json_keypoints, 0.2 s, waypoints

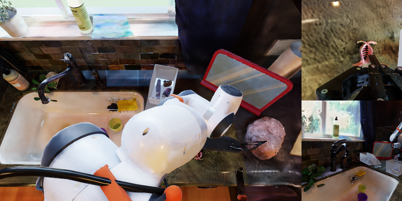R 365 -368 66, -32 3 -95, -2 100 4, 0. Camera 165 -171 850, 47 7 -88, 13 -99 -1
{"arm": {"points": [404.2, -371.8, 179.2, 365.7, -378.0, 65.3, 365.2, -358.0, 66.1]}}

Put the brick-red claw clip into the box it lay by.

{"arm": {"points": [406.5, -374.7, 175.8, 369.3, -379.8, 61.4, 368.9, -359.4, 62.4]}}
